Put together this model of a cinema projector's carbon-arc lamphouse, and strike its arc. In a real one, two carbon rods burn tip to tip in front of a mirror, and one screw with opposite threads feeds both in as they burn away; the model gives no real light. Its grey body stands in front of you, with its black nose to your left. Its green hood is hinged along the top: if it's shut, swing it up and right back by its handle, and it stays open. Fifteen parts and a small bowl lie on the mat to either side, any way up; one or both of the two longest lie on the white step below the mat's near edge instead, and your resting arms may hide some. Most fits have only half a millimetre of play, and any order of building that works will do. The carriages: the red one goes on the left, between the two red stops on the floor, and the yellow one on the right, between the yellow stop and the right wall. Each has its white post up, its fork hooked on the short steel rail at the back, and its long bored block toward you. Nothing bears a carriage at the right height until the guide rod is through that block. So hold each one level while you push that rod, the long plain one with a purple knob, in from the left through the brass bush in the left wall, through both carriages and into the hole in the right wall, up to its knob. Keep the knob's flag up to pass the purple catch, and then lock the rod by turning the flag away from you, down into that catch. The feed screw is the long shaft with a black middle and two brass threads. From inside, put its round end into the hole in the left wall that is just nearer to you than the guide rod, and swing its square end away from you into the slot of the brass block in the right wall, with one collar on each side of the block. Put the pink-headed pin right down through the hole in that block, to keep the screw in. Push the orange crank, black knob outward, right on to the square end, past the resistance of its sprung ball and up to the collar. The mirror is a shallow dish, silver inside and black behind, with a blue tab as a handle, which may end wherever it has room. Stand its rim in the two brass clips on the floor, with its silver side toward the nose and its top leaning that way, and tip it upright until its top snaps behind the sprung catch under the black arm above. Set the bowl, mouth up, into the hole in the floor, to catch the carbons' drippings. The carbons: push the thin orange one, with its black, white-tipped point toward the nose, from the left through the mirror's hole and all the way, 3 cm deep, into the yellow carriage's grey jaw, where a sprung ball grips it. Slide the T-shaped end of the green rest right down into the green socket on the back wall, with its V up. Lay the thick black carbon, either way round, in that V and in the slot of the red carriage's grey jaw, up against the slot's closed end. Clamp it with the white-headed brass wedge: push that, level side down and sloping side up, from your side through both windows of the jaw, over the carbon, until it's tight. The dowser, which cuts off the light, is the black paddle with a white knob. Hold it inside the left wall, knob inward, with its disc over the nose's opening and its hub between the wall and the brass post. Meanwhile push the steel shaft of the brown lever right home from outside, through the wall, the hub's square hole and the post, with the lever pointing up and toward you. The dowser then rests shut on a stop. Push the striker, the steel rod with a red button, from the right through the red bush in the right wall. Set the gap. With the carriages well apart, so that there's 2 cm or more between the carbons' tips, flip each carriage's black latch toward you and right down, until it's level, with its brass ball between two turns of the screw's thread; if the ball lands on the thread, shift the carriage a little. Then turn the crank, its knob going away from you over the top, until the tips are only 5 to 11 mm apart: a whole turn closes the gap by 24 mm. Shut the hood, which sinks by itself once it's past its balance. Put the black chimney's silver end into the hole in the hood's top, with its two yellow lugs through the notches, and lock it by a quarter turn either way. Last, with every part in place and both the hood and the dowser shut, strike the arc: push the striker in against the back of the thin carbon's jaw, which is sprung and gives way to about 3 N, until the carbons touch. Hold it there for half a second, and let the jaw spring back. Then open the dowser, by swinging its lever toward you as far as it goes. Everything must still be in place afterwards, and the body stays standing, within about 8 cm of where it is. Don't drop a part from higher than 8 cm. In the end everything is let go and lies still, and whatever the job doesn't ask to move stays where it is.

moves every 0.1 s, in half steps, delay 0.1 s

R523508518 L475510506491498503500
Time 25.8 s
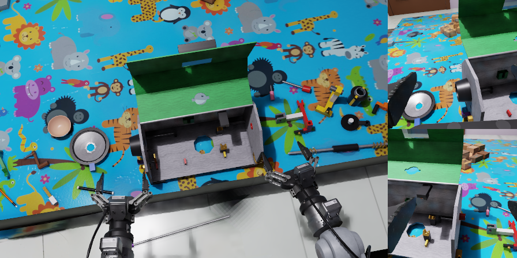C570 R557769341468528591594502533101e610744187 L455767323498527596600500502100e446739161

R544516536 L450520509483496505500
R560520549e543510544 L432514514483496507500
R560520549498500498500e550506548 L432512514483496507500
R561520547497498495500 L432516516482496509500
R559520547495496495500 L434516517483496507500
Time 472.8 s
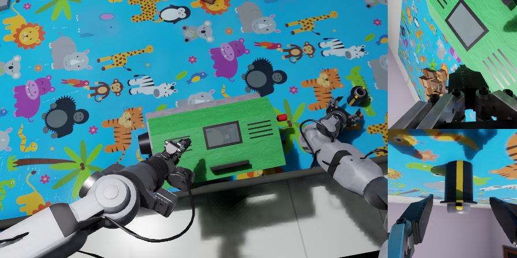C570 R633830400557551565424501565067e620736287 L497740334541567562462574444000e390678236

L501492496
L500494498
L500494500
L500496500
L502496500
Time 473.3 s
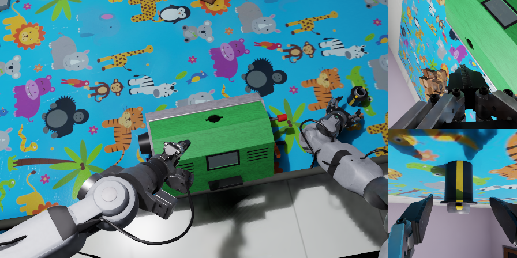C570 R633830400557551565424501565067e620736287 L497740333541567562462574444000e389678235

L502496500
L500496500
L500496500
L502496500
L502496500
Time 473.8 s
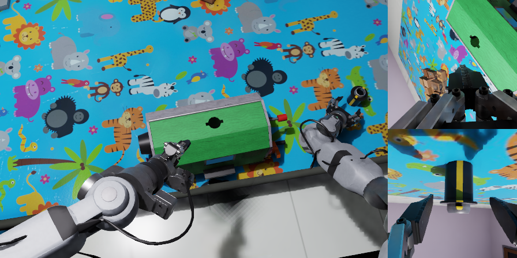C570 R633830400557551565424501565067e620736287 L497740333541567562462574444000e389678235

hold
hold
hold
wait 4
R514512515
R524522527
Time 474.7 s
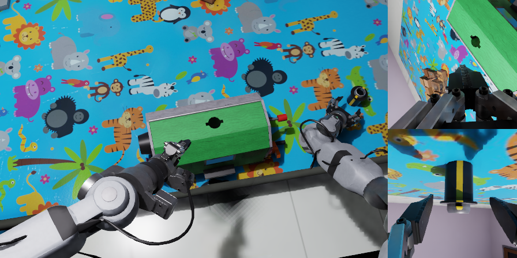C570 R633832401556551566423501564067e618737287 L497739333541567562462574445000e389678235

R532520526500500500500
R531514522
R525510517
R518508515
R514504515
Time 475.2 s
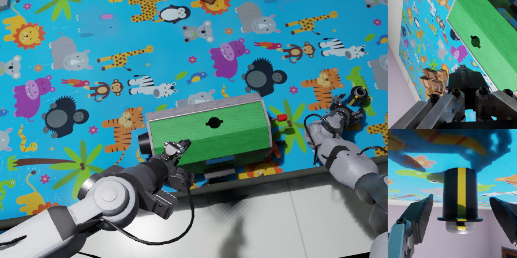C570 R638836406555551566423501564067e612738290 L497739333541567562462574445000e389678235

R514504513
R512504512
R512504510
R512504510
R511500508
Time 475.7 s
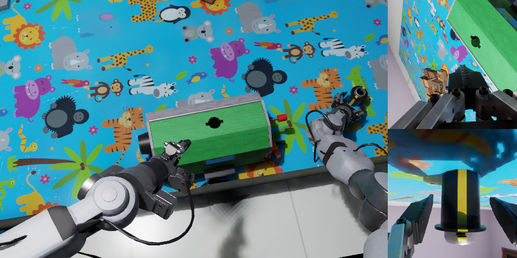C570 R641838409555551566423501564067e607739292 L497739333541567562462574445000e389678235

R505498505
R504498503
hold
R500498502
R500498502
R500496502
R498496502
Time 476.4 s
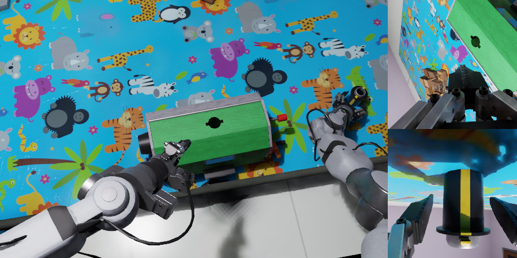C570 R642838409556551566423501564067e605739293 L497739333541567562462574445000e389678235

R500498502
hold
hold
R500498502502500500460
R500498502502500500460
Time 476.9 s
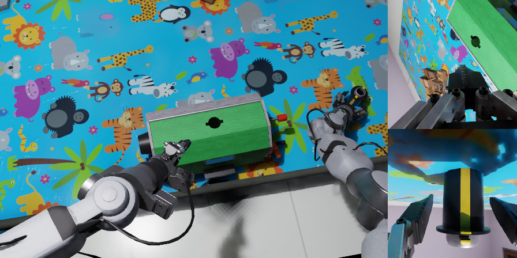C570 R642838409556550566423501564062e606739293 L497739333541567562462574445000e389678235

R500500500500500500460
R500500500500500500460
R500500500500500500460
R500500500500500500460
hold
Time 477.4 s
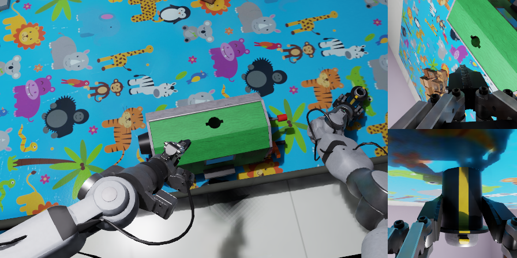C570 R642838410556550566423500564044e609738292 L497739333541567562462574445000e389678234

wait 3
R500472500 L499504492492494486540
R500444500 L500508486484488473540
R479434490500500510490 L495512485483488471540
R454446476498502520490 L494512487483488471539
R453468481499500516490 L491510494489490482527
R451472479499500518490 L493510495491492484515
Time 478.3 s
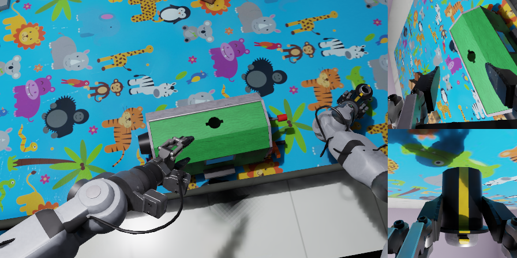C570 R638825406553555564425495566044e624732287 L498741329551564558485572433064e388680227

R450474463498504524490 L495510491487492479500
R454466463498504524490 L491512492487490481500
R445468464497504526490 L493510495487490479500
R442468461497504528490 L495510491486490477500
R449468465498504524490 L491512492487490479500
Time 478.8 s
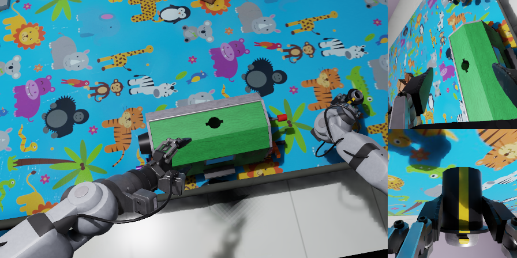C570 R628819397544567560431482570044e633728282 L499742326558560555501566425067e388681223

R452466463498506524490 L494512491487490479500
R446466460499506526490 L494514489485490479500
R453466465500504524490 L494514491487492481500
R452468463498504524490 L494514491487490479500
R450464459497506526490 L494514491486490477500
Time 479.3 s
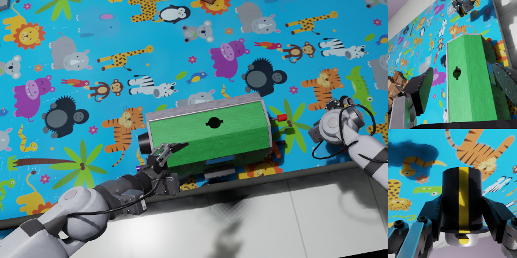C570 R616812387531577556440469574044e641724276 L499743324565554553519556419067e388682218

R454466463498506524490 L492516488485492481500
R454466463498506524490 L491516492485490481500
R450466459497506526490 L493516493485488479500
R456468462498504522490 L494518491487490479500
R456466464498504522490e517494471 L493520495487492479500
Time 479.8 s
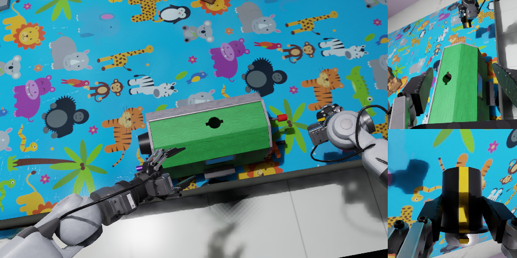C570 R602803376514584552454459579044e647720269 L499744321572546552536539415067e388682215

R450466459497506526490e516496466 L492522499485490479500
R456468462498506524490 L491522503485490481500
R456468462500506524490 L496522499485492479500
R452464459499506526490 L496522501485490479500
R456468460498504522490 L494524499487490481500e500516498
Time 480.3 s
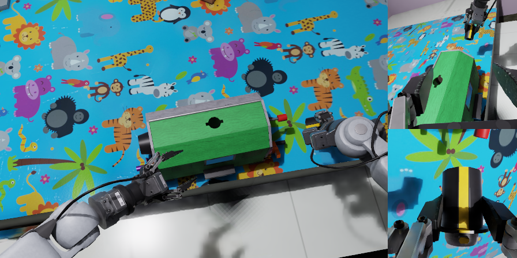C570 R591796367498587550468452582044e651718263 L499747321576538553548522415067e388683215

R456468462498504522490 L496522499487492479500e502518498
R452466459497506526490 L494522501486490477500
R458468462498506522490e510500467 L494522501485490481500
R455472466498506522490e504512468 L494522499485492481500
R442474461495506528490 L496522499486492477500
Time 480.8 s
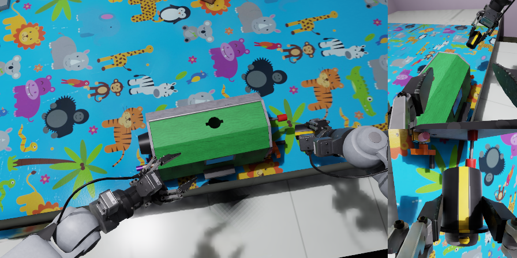C570 R578788356481585548485449585044e655716255 L499750321579528555557500418067e388687216

R449476467498506524490 L494524499487492481500
R446478474498506522490 L496526497487492481500
R436482472495506526490 L496522497485490479500
R437484477498504524490 L497526495485492481500
R441484475498506524490 L496522497485492479500
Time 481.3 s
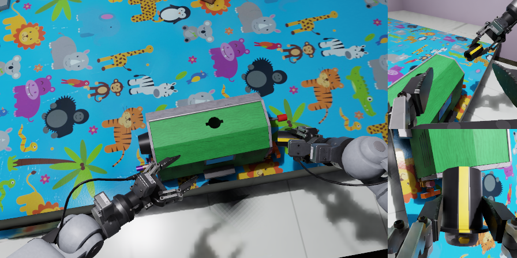C570 R565783350466581547500450586044e654720249 L499753321579520558561482423067e388690218

R436482472497506526490e477548468 L496524499485490479500
R439484475498504524490e473548469 L496524497487492481500
R439484475495506526490 L497524495485492479500
R435480476497506526490 L496524497485490479500
R439484475498506524490 L497524495487492481500
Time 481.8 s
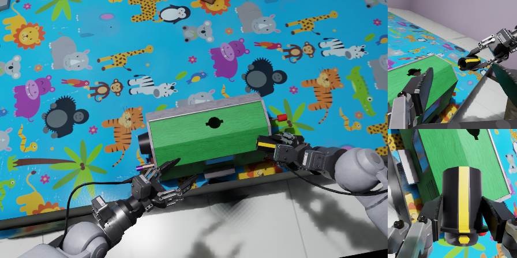C570 R548779344449572548518454587044e647731241 L499756321577511562561459432067e389694220

R437484475496506524490 L497522495487492481500
R435482474495506526490 L496524497485492479500e507528497
R439482475497504526490 L499524496485492479500e507530495
R440484473497506526490 L496522499485490479500
R435482474497506526490 L496520499485492479500
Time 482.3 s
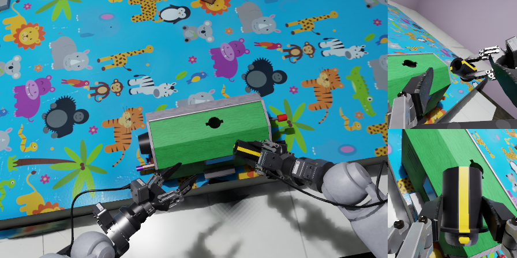C570 R532775339437560550533462587044e639741233 L499760321574503567555440442067e390700222

R436482472496504524490 L496522497487492481500
R438484473496504524490 L496522499489490482500
R435482474497506526490 L498520498487492479500
R440484473496504524490 L498520498487494481500e508528487
R463490481498502514490 L496516499492496490500e507522483
